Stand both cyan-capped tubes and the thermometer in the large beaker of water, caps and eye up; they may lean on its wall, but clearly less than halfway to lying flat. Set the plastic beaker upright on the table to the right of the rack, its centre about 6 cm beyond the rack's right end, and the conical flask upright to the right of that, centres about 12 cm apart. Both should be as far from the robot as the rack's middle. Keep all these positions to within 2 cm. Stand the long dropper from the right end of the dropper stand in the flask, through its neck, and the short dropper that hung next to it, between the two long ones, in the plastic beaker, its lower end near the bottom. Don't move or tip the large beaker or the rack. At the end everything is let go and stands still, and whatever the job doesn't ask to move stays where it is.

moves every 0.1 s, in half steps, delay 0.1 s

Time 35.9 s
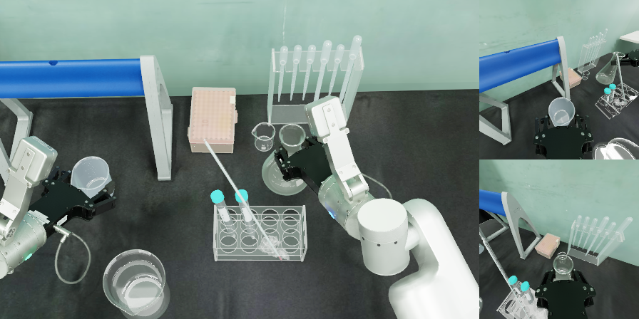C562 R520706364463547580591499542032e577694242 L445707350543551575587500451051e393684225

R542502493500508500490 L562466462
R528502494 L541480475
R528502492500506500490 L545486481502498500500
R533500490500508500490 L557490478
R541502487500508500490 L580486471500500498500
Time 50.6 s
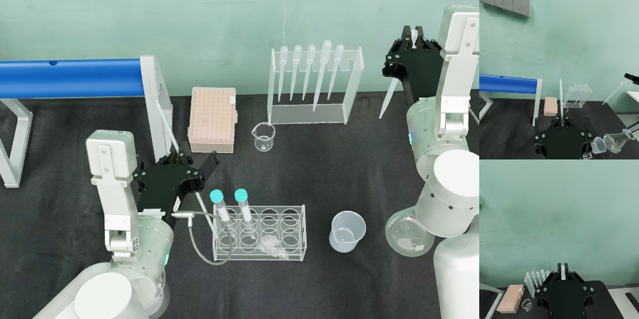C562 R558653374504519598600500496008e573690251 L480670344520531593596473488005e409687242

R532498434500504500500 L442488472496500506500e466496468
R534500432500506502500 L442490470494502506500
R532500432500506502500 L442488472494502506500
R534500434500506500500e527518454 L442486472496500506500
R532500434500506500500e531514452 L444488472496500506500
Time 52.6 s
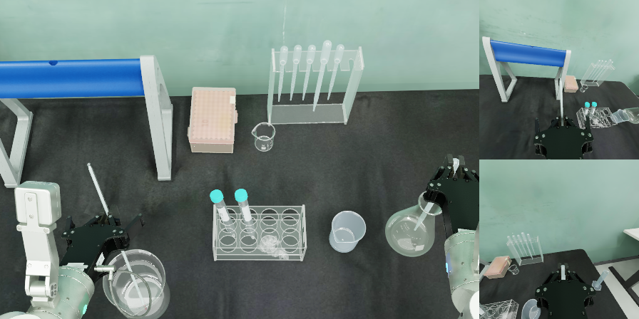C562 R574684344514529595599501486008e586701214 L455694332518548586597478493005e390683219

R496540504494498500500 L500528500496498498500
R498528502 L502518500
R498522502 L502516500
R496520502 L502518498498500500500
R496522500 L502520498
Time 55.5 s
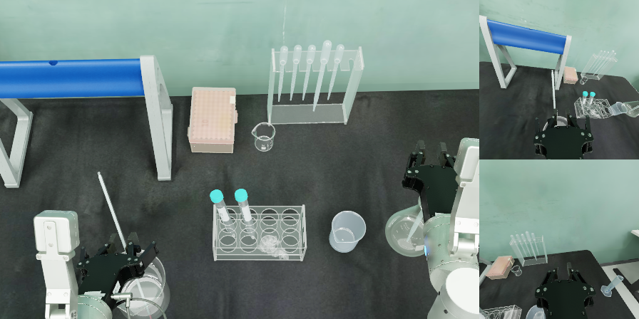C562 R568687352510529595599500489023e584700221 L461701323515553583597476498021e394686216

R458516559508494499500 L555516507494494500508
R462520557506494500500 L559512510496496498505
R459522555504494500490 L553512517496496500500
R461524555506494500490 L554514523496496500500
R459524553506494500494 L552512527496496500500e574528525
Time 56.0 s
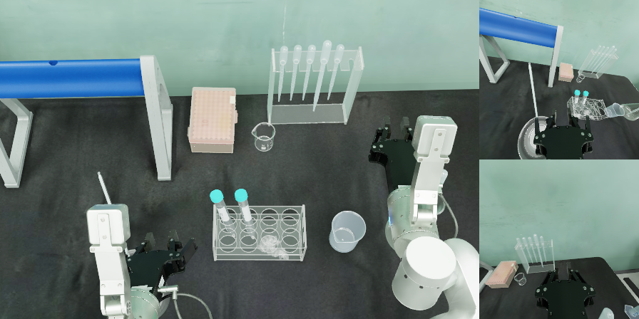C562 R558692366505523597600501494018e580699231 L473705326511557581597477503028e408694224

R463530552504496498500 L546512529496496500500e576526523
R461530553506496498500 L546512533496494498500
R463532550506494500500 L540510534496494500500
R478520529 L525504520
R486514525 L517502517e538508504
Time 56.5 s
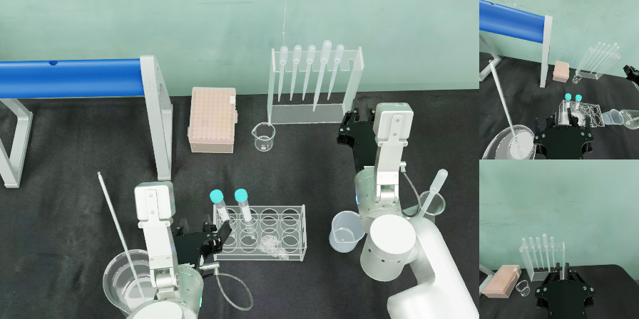C562 R549700378501518598600500499014e574698239 L484709333508560580597477508028e424699231

R482512527504498500500 L515504517e542510499
R478516527 L519508513496498498500
R485516523502498500500 L513506511
R487510519 L511502511
R493506512 L507500510
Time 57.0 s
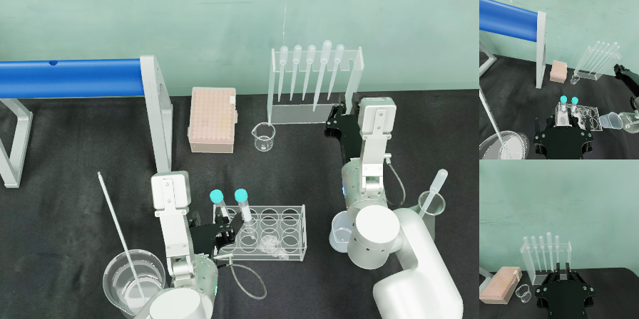C562 R545704384500516599600500500014e570696244 L488710336507561579597477509028e431700232

R491504511502498500500 L506500508500498500500e524504498
R493502510 L506498508e526504498
R493506510 L508504505
R493504512 L506504508
R491504513502498500500 L506500508498498502500
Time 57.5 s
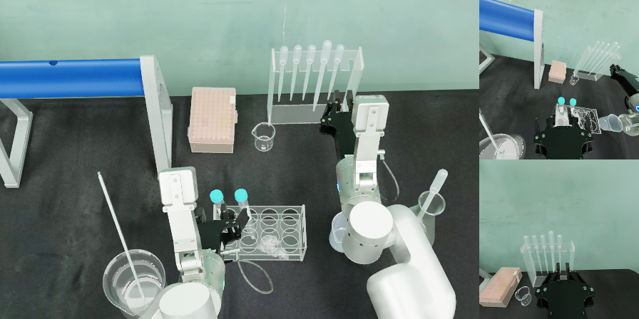C562 R543706386499515599600500501014e568695246 L490711338506561579597477510028e435700232

R494502506 L504498506
L502496504
hold
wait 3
R499502514 L499506510
R500504528 L499514518
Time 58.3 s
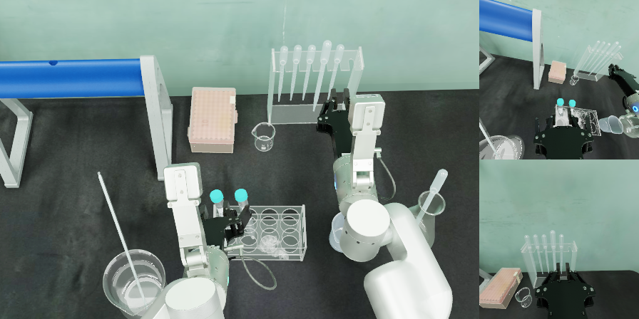C562 R542706388498514599600500502014e567694248 L491711339505562578597478511028e436700234

R499506542 L500520528
R499504550 L498524534
R497504548 L498522532
R499502542 L500520526
R498502532 L501514522
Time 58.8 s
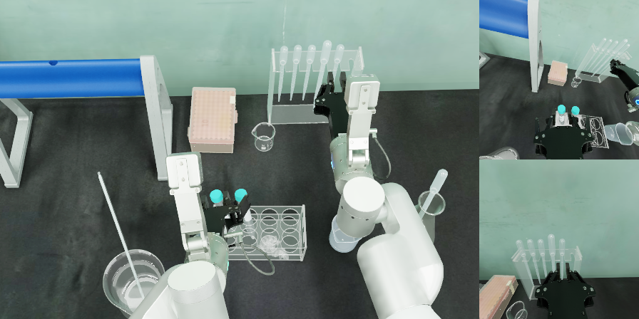C562 R542708398498514599600500502014e562688256 L491716345505562578597478511028e436699237

R500502528 L501512518
R499500516500500500492 L501506510502500500487
R500498506500500500492 L502502504502500500487
L500500500500500500491
hold
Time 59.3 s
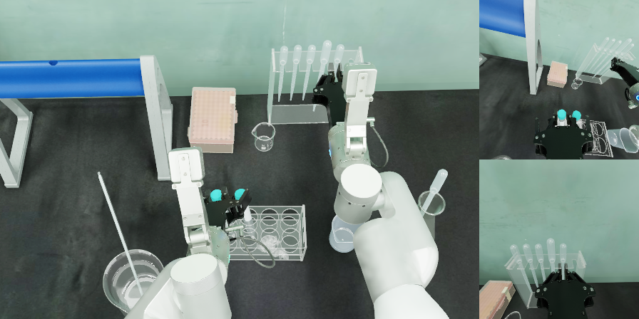C562 R542708402498514599600500502006e559683261 L491718348505561579597478511019e437698238

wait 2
R502498494 L500486500504500504506
R501494488 L500474500508500505500
R505498478 L500452502511502509500
R504502470 L498442504513500511500e493492516
R506504468e532524472 L497428508510500507500
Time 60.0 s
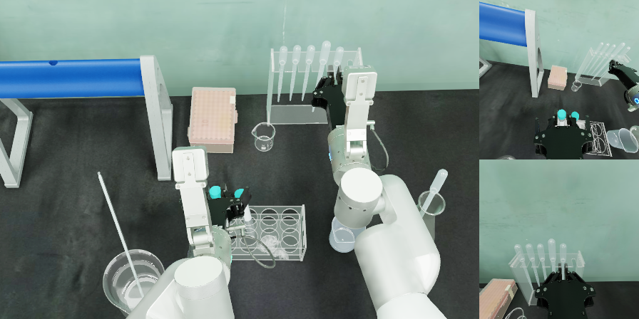C562 R541707400498514599600500502006e561686258 L491712348502558581598483510019e437698239

R506502470e531518476 L495428508506502504500
R505500480 L495442510
R503498482 L495452508
R503494484 L494458506
R503494486 L495458508
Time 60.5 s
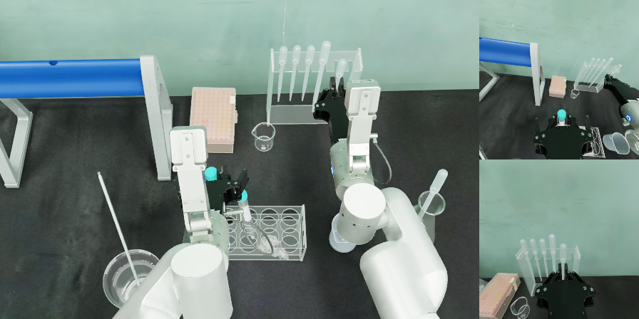C562 R541706394498514599600500502006e566690253 L490699350501555583599485509019e437695244

R505494490 L497466508
R507496492 L496472506
R508498494 L498480504
R506498494 L498482502e514502499
R506498494 L498484502e514502499
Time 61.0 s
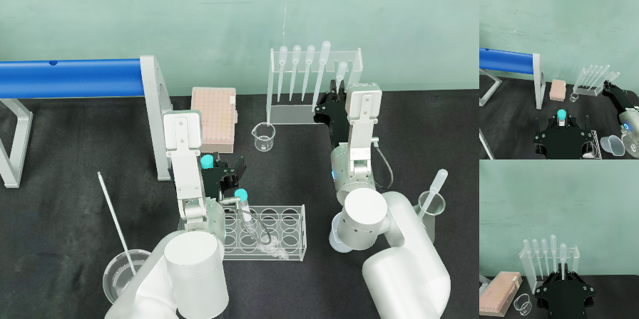C562 R541705391498514599600500502006e568691251 L489693351501555584599485509019e438694246

R506496494 L498484502
R507498492 L498484502
R508498494 L498484502
R506500498 L500488502
R506500500 L500494502
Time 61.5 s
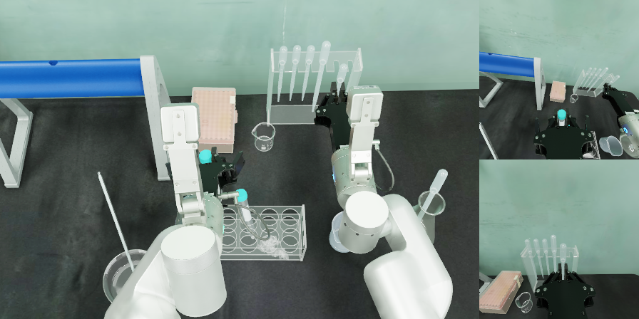C562 R541704390498514599600500502006e568692250 L488690352501555584598485509019e440694246

R506500500 L500496500
R506500500
R506500500
R504500500
hold
hold
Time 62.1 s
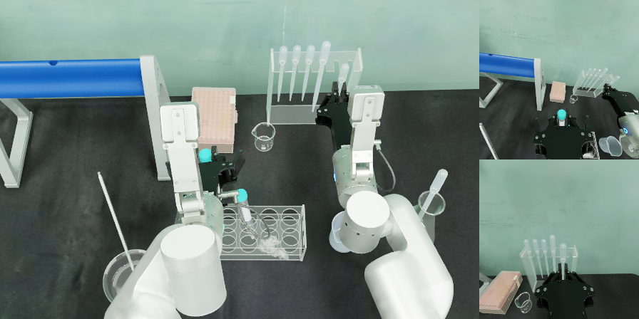C562 R542704390498514599600500502006e569693249 L488689352501555584598485509019e439694246

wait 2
R501500488496500500500 L494498492502506502500
R500500476494498500500 L489496483502512502500
R501496456492496499500 L476494467502522504500
R502498442490498499500 L469490456504528506500
R504496432488498499500 L461488452506530508500
R501498426486496499500 L463490452506530508500
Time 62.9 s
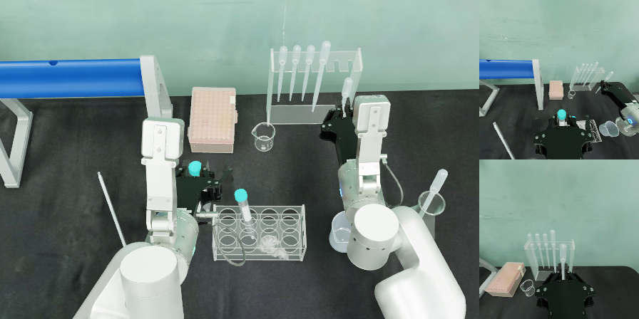C562 R542704380497522598600499503006e574695243 L485687344515553584599487490019e427695242

R503496446492496501500 L468494466504520506500
R503496446492496501500 L470494466504520506500e405466482
R504500434486498499500 L471492458505528508500e386448477
R503496448490498499500 L468490468505520510500
R501496446490496499500 L470490468505520508500
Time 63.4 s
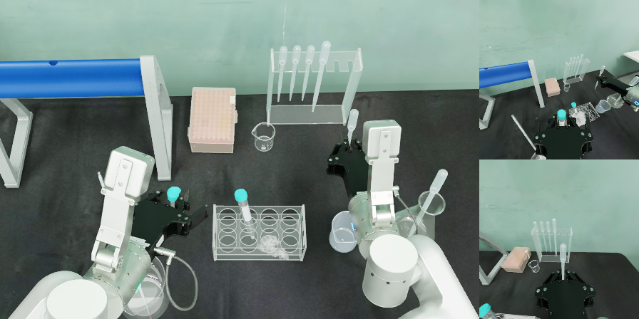C562 R543704365494532594600499506006e580698233 L478685334531551580594493468019e403688234

R504498434488498499500 L471492458504528506500e403432460
R503496448492498501500 L466494468504520506500e418434465
R501502450490496501500 L466500468505518508500
R502508442488498499500 L469502458505526508500
R501522454492498499500 L468528466503518508500
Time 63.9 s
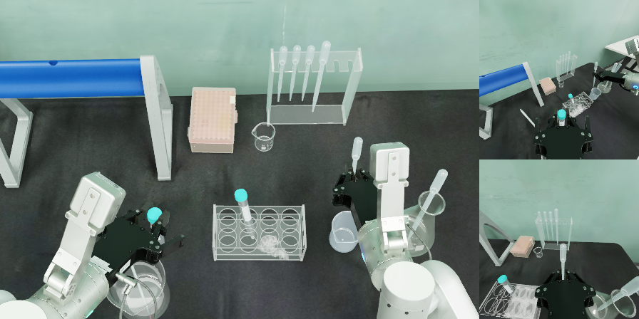C562 R544704351493542591600499509006e584700225 L472683325546549574585498448019e385675226

R498540472 L473552482502508506500
R501550488494500500500 L489572485
R498556496492500499500 L489578489
R496552500488500499500 L491580489
R494548500484498499500 L491578491
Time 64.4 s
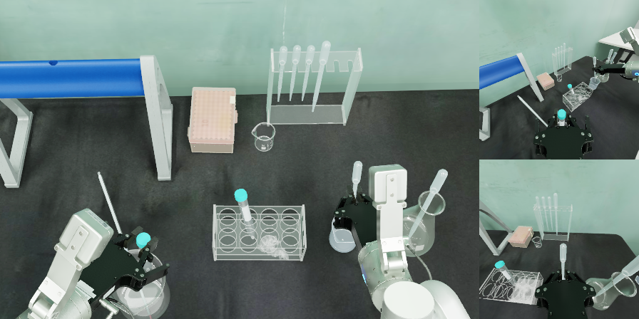C562 R544714346493547588600499509006e585700220 L468695321550548572582502443019e378667217

R494530502488498501500 L494562492
R496522502490500501500 L495550492
R494520500490500501500 L496542494
R496516502492500501500 L496540494
R498510502 L498528496
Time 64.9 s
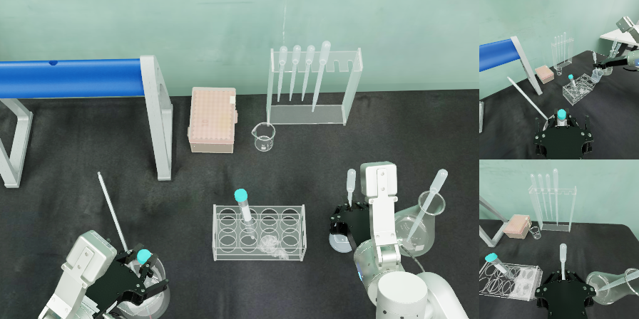C562 R544722346493557582600499509006e583701222 L466708320549549572582502443019e379668215

R498510502496500500500 L500524496
R496512500494500500500 L500522496
R496512500 L500522496
R496506502 L500514498
R496508500 L500514498
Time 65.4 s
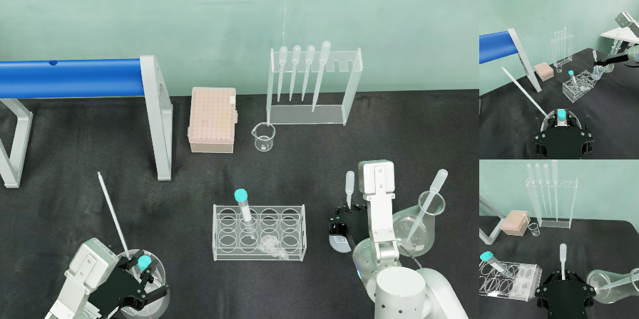C562 R544725346493560580600499509006e582701223 L466713319549549572582502443019e379669214

R496510498 L500516498
R496512496 L500520498
R498510496 L500516498
R498506498498500498509 L500508498498500500514
R498504500498500498509 L500504498498500500505
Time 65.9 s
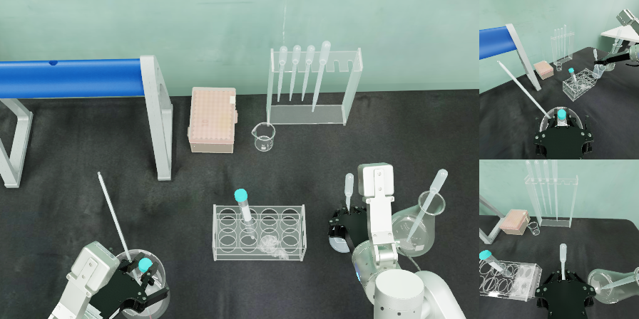C562 R544726345493560580600500509007e582701223 L466715319549549572582502443021e379670214

R496502502500498500507
R494500500
hold
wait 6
R500496496 L495486490
R501490492 L489472483
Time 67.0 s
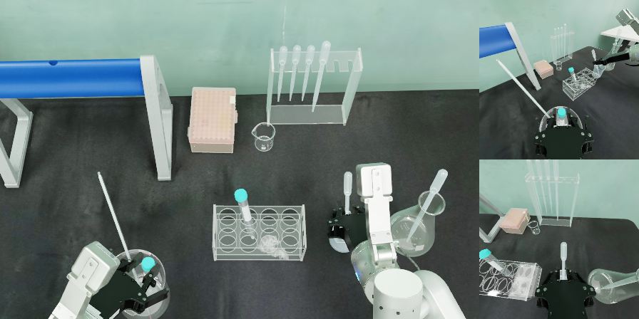C562 R544726345493560580600499510014e583701223 L466715319549550571582501443025e379669214

R505484486 L483466479498492498500
R507478482 L483468479494484494500
R507478478 L518482503492480493500
R507478478 L548494529492478493500
R507484482 L558492532493482490500
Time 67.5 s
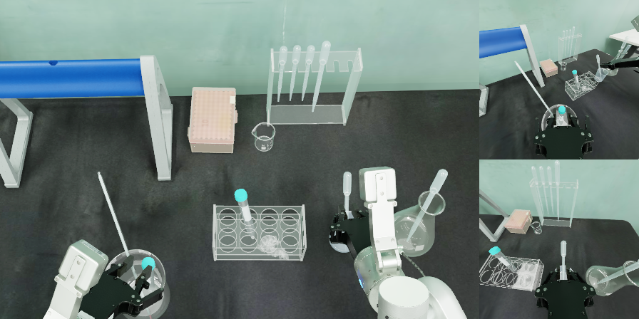C562 R544722341492560580599499510014e583701220 L465710317542552574588495453025e380669213

R505486480 L556494534493486490507
R506486476e519494485 L559498540494484492507
R506486474e523492484 L563496542494484492505
R506486474 L565496540494484492500
R504488472 L563500542494484492500
